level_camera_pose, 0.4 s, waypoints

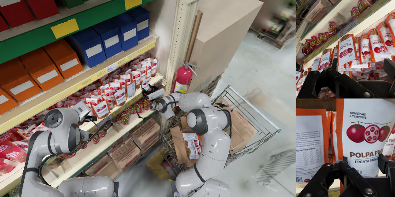R -12 1043 837, -52 2 85, 85 1 52, 59. L -344 840 439, -2 88 47, -100 -3 2, 89. Camera 1133, 1 82 57, 100 -1 0
R497761459448502585585501552059 L414710360498588547400497502089

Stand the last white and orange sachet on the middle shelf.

R492761468449500586586501551020
